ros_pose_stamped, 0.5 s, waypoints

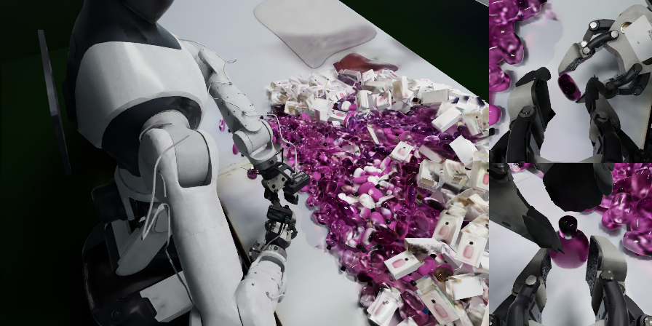R 264 -281 77, 69 69 -24, 71 -71 0, 37. L 268 -274 120, 15 -69 -71, -98 -21 0, 34. Camera -25 -573 919, 25 52 -82, 90 -45 0
right_pose: {position: {x: 0.2644, y: -0.2807, z: 0.0766}, orientation: {x: -0.727, y: -0.303, z: -0.570, w: 0.235}}
right_gripper: {position: 0.0370}
left_pose: {position: {x: 0.2683, y: -0.2739, z: 0.1204}, orientation: {x: 0.719, y: -0.581, z: 0.297, w: 0.241}}
left_gripper: {position: 0.0344}

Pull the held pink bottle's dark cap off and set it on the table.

right_pose: {position: {x: 0.2640, y: -0.2806, z: 0.0760}, orientation: {x: -0.726, y: -0.301, z: -0.572, w: 0.235}}
right_gripper: {position: 0.0000}
left_pose: {position: {x: 0.2682, y: -0.2748, z: 0.1173}, orientation: {x: 0.718, y: -0.582, z: 0.298, w: 0.239}}
left_gripper: {position: 0.0000}
